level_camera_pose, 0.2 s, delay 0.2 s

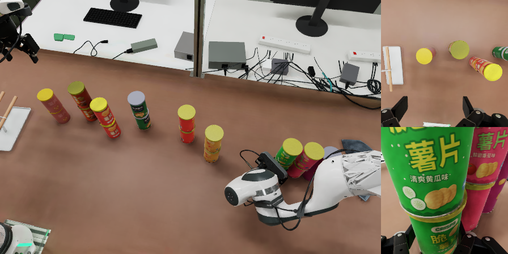R 387 1043 415, 72 47 52, 59 0 -81, 66. L -567 639 630, -1 100 -7, 99 0 -11, 88. Camera 1083, 0 86 50, 100 0 0
R597761354572547552559500419066 L358660408499600493599500489088

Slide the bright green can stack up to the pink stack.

R596761354572547552559500419089
